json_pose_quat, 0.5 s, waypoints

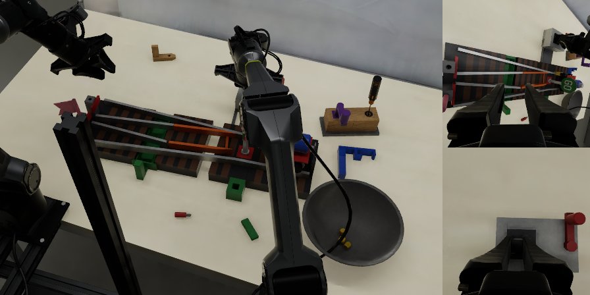R 511 -15 66, 42 7 -91, 17 -99 0, 14. L 291 247 207, 40 -43 -81, 28 -78 56, 28. Camera -360 -317 960, 57 25 -78, 40 -92 0
{"right": {"position": [0.511, -0.015, 0.066], "rotation": [0.018, -0.973, -0.082, -0.217], "gripper": 0.014}, "left": {"position": [0.291, 0.247, 0.207], "rotation": [0.266, 0.931, 0.194, 0.160], "gripper": 0.028}}

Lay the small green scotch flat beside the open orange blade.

{"right": {"position": [0.509, -0.013, 0.067], "rotation": [0.017, -0.973, -0.083, -0.214], "gripper": 0.026}, "left": {"position": [0.292, 0.247, 0.208], "rotation": [0.263, 0.932, 0.191, 0.160]}}
